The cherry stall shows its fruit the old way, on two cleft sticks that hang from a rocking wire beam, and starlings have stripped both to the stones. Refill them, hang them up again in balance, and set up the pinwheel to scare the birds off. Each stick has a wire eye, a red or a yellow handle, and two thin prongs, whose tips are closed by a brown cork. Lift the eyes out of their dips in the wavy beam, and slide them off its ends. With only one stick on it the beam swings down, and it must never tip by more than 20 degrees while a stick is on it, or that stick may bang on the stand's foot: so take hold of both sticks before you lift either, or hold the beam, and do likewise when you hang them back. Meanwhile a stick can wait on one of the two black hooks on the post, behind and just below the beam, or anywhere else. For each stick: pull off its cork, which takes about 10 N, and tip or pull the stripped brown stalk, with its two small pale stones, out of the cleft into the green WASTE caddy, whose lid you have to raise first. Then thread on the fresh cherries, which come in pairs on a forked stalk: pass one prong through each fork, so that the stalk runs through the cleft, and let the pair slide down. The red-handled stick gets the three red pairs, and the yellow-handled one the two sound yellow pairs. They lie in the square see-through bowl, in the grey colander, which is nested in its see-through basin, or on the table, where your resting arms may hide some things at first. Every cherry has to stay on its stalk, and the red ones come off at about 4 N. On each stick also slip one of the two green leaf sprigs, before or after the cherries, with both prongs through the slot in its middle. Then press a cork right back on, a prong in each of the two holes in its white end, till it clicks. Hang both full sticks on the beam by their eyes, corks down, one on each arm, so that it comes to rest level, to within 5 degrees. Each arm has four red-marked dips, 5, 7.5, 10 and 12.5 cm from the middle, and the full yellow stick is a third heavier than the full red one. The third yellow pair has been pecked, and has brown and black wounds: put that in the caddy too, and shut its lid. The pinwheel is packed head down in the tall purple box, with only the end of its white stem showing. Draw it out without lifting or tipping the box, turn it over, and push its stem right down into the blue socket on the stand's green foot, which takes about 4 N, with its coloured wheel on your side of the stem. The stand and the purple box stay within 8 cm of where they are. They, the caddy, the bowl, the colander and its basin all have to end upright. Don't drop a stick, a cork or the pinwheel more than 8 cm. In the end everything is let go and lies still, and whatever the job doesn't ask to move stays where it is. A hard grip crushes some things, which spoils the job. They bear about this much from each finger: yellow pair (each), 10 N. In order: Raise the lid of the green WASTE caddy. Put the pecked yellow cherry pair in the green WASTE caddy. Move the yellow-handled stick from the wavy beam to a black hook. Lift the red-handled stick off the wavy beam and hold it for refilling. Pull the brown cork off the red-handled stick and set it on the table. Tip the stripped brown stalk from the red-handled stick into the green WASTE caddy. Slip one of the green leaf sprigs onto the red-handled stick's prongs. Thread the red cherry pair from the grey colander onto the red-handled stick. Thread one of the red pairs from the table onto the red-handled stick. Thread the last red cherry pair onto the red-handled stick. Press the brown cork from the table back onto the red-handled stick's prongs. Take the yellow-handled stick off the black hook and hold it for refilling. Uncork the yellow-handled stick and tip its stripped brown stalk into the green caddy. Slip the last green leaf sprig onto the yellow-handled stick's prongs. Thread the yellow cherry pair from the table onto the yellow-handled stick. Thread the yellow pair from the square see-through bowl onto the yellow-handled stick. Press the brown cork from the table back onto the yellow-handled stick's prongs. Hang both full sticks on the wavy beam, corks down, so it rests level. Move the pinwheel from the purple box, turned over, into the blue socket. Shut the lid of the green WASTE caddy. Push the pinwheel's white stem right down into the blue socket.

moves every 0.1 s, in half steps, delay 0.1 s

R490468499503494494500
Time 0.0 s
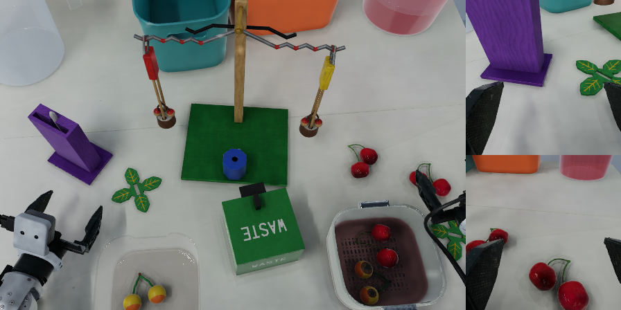C563 R583655323478522595597498523082e564635245 L436658313525525593595510471082e436647224

R480434498507486489500
R464434499514478481500
R454452500518472478500
R448476497518468476500
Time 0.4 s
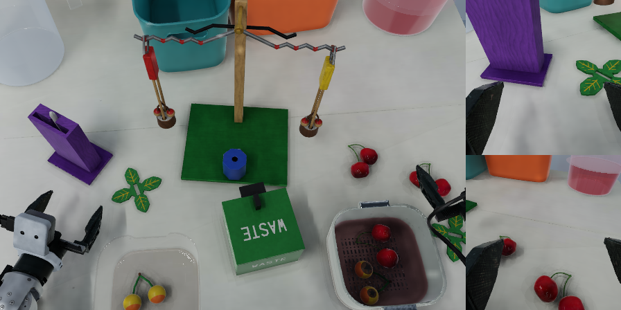C563 R577645322467519593592485536082e566634244 L436658313525525593595510471082e436647224

R446490497516466473500
R446496497516466473500
R446498497517466471500
R448500495517466471500
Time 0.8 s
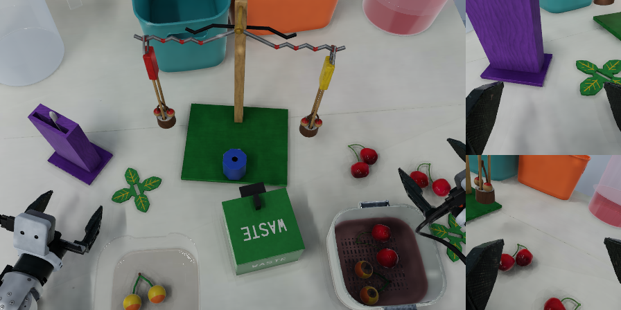C563 R568644322451516586579466551082e565634245 L436658313525525593595510471082e436647224

R446500495517466471500
R446502493516468473500
R446502493516468473500
R446502495516466473500
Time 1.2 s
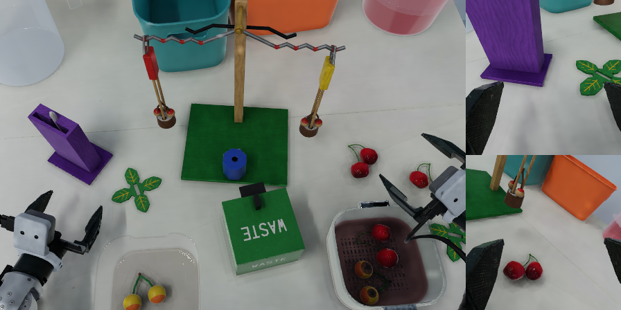C563 R561644321439517578563450560082e564634249 L436658313525525593595510471082e436647224

R446500495517466471500
R446504493515466471500
R446504493515466471500
R446502495514466473500
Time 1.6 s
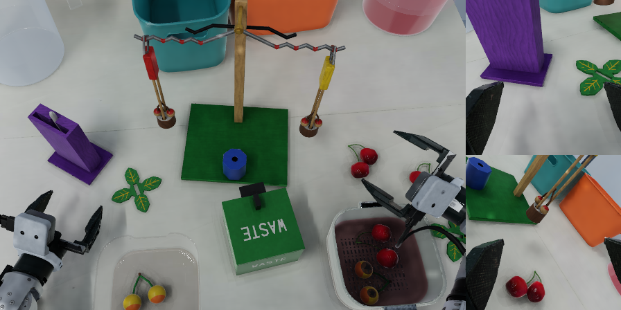C563 R553643321428521566539434564082e563633254 L436658313525525593595510471082e436647224

R448504495514466473500
R446504493514466473500
R446504493514466473500
R446504493515466471500
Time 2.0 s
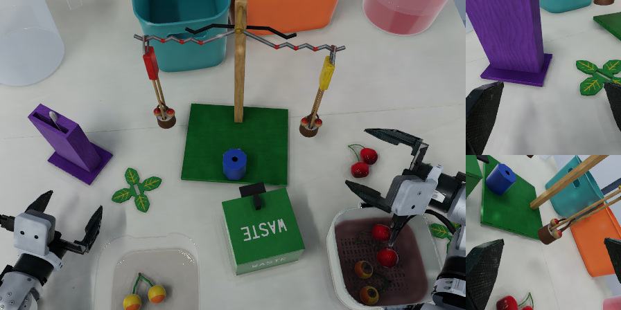C563 R544642320419528552514423563082e561630259 L436658313525525593595510471082e436647224

R446504495515466471500e495476528
R446504493515466471500e496474526
R448502493516466475500
R446498495516466477500
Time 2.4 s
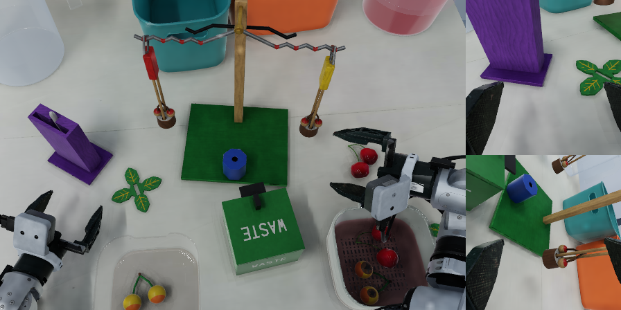C563 R536642320416538538487417555082e559627264 L436658313525525593595510471082e436647224

R448500495516468475500
R446502495514468473500
R446502495515466471500e483472529
R444498495517464471500e481466532
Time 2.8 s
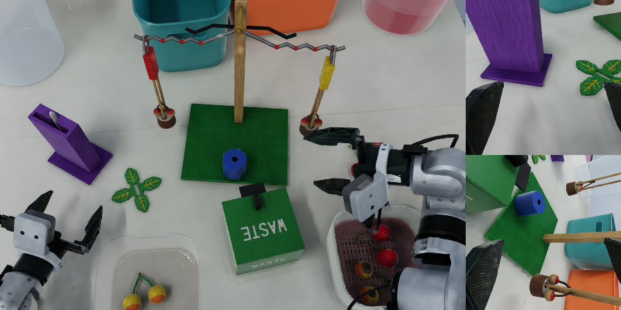C563 R528641320416548526464416541082e556624270 L436658313525525593595510471082e436647224

R450502493515466471500
R464502495509478485500
R468502497507480485500
R470500499507480485500
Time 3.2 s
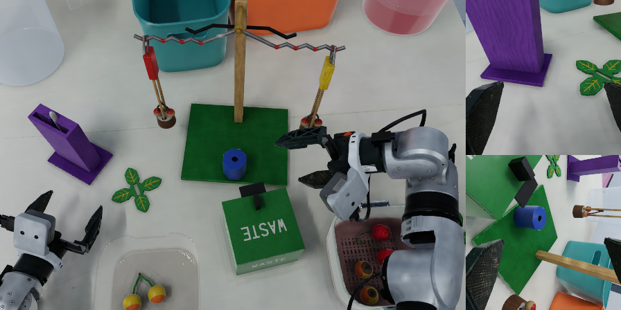C563 R522642319420558517448420528082e553619274 L436658313525525593595510471082e436647224

R464496499509478485500
R476498500507488493500e491480511
R480498498505490492500e497480508
R482500498505490490500
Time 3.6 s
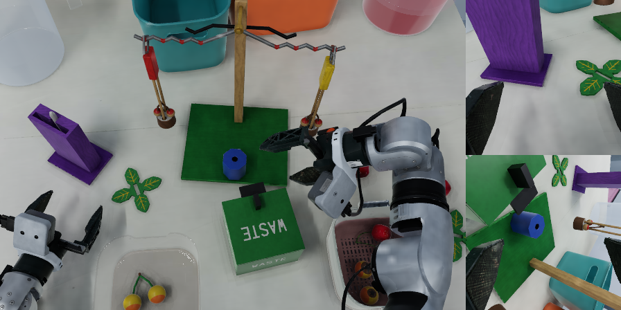C563 R518641320424563513439423519082e550617276 L436658313525525593595510471082e436647224

R476496500505486490500
R478494502507488493500
R476494502507488493500
R482496500505490492500
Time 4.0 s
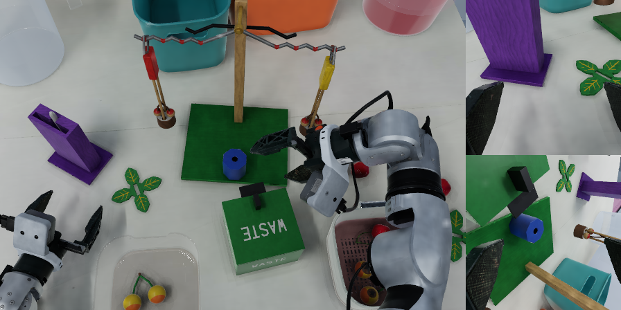C563 R515641319427567509434426512082e548614278 L436658313525525593595510471082e436647224

R486492503504494496500
R490492501
R492492501
R494492503e500488502
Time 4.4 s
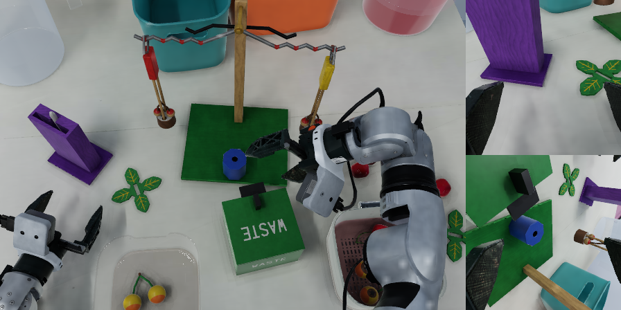C563 R514641319429569508431428509082e547614279 L436658313525525593595510471082e436647224

R495492506e498486504
R498496504
R496498500
R496496500
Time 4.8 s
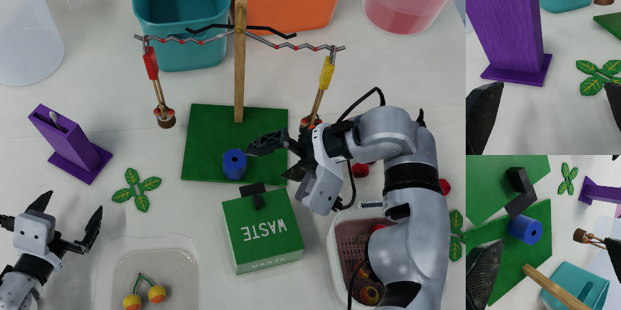C563 R513641320428569508432428509082e547613279 L436658313525525593595510471082e436647224

R496496500
R500498502
hold
hold
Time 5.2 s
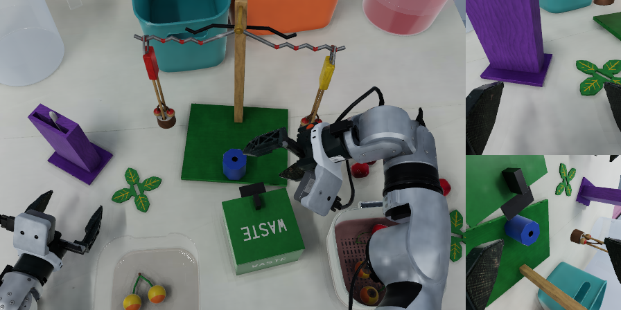C563 R514641320428569509432428510082e548613279 L436658313525525593595510471082e436647224

R496498500
R496496500
R496496500
hold
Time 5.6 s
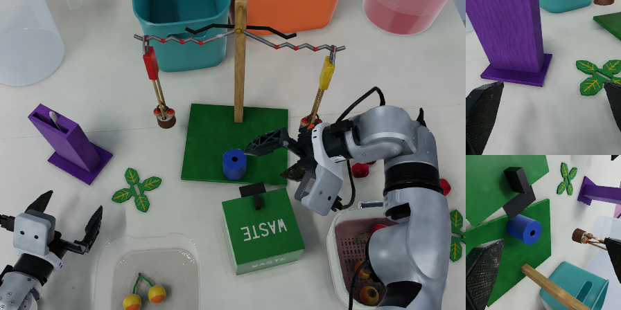C563 R513641320428569508432427509082e548613279 L436658313525525593595510471082e436647224

hold
hold
hold
R494524499503504512500
R494524499503504512500
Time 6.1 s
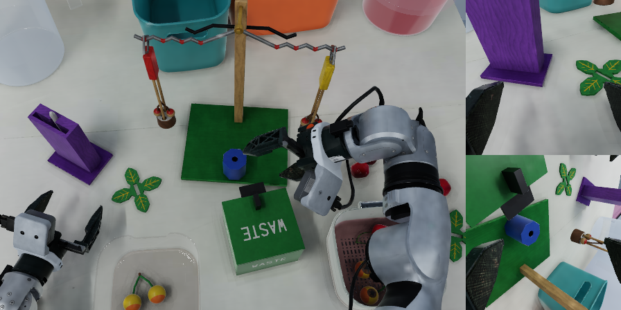C563 R512641319426566508434425509082e548614278 L436658313525525593595510471082e436647224

R498516502503504508500
R502496504
hold
R500504498
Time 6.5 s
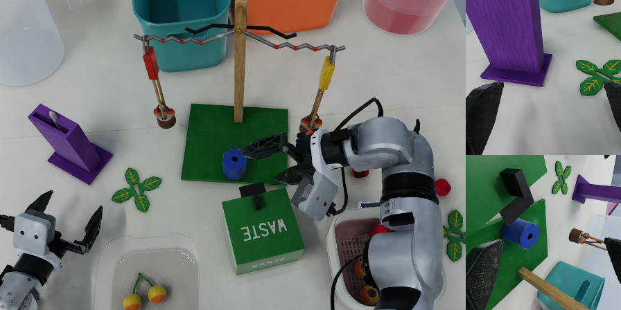C563 R512643320423563510437423509082e548617278 L436658313525525593595510471082e436647224

R502506500
R502504500
hold
hold
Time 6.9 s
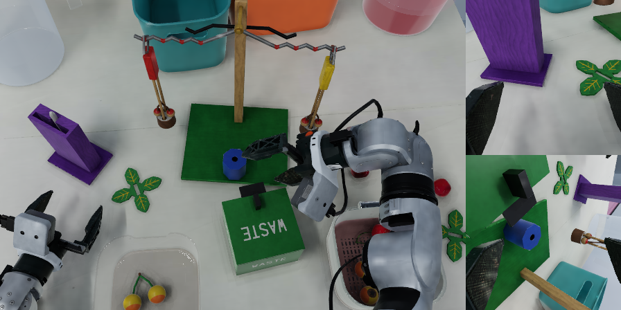C563 R512644320424564510437423510082e548618277 L436658313525525593595510471082e436647224

hold
R486518503503502506500
R488518505501498508500
R481534510503496514500e499474508
R481534514501496508500e491454515
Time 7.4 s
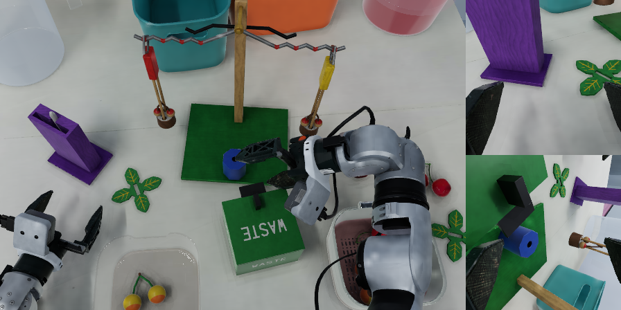C563 R508644320419557512443418507082e546619278 L436658313525525593595510471082e436647224

R475558508496496498500e476472518
R482550504495498493500
R482530500495500493500
R488488499499500506500
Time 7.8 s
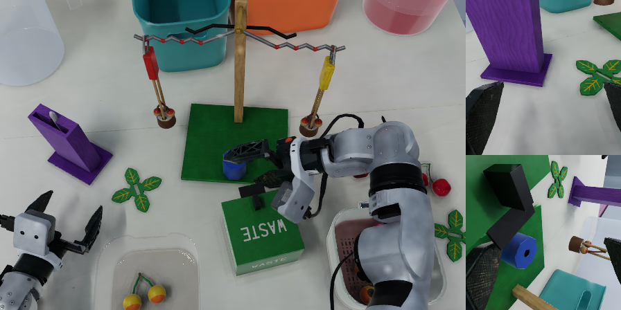C563 R504651321419558509442419508082e545615279 L436658313525525593595510471082e436647224

R496458500503500516500
R505438494505500531500
R507432489504500541500
R508426481505500537500
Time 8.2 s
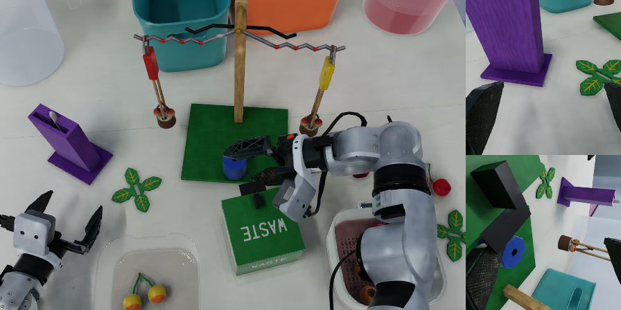C563 R504644321412547511454412507082e548615278 L436658313525525593595510471082e436647224

R504424474504500526500
R503426464502498518500
R498430458498498520500
R498436452498496518500
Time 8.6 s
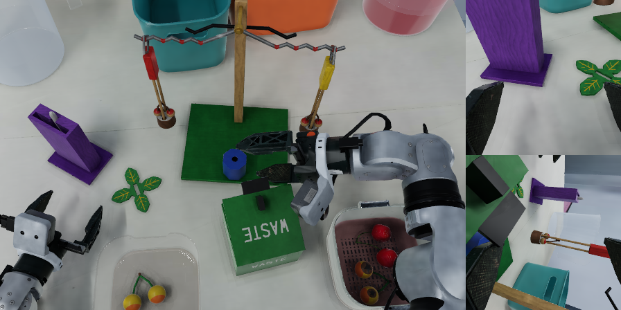C563 R507632316408536513464407504082e557614272 L436658313525525593595510471082e436647224

R503442448499498516500
R503452442499498508500
R504460438498498500500
R502474434497498486500
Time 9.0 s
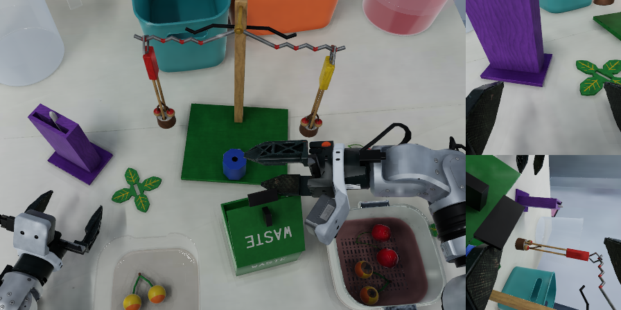C563 R508624307407533513467406504082e565609263 L436658313525525593595510471082e436647224

R501486440496498480500
R500494458495500484500
R499498468495500489500
R502500474497502492500
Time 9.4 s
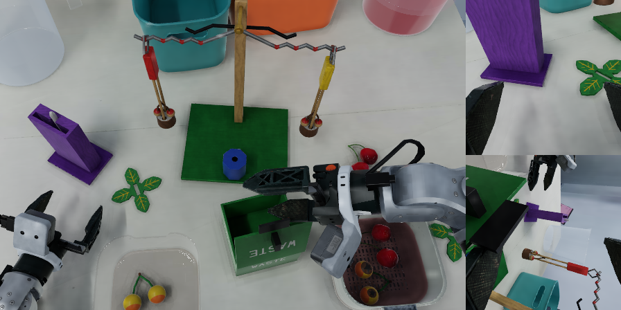C563 R508622297410543510457410505082e570602256 L436658313525525593595510471082e436647224

R506500476497502490500
R505502486499502494500
R505502490498502496500
R505502490498504496500
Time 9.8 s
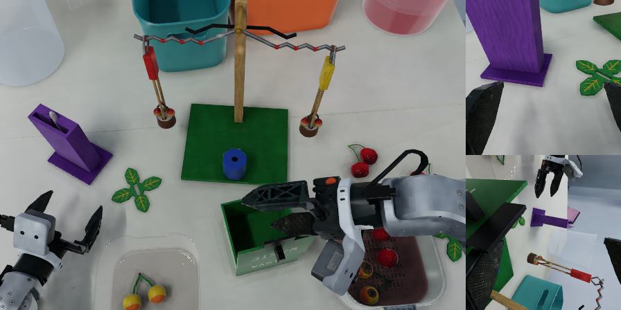C563 R509622293413548509453412505082e571599253 L436658313525525593595510471082e436647224

R505502488499504494500
R505502488498504496500
R505502488498502496500
R505500494
